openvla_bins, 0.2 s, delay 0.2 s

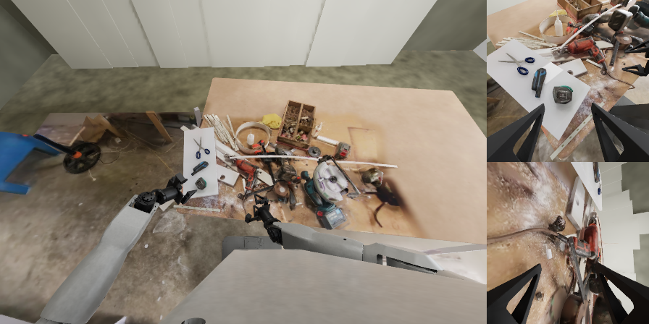R 69 223 879, -42 -49 76, 6 -85 -52, 88. L -262 118 766, 52 -17 83, 69 67 -29, 76. Base. Camera 949, -1 -44 -90

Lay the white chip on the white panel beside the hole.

127 129 128 108 121 164 252 128 128 128 128 128 128 218 128 128 128
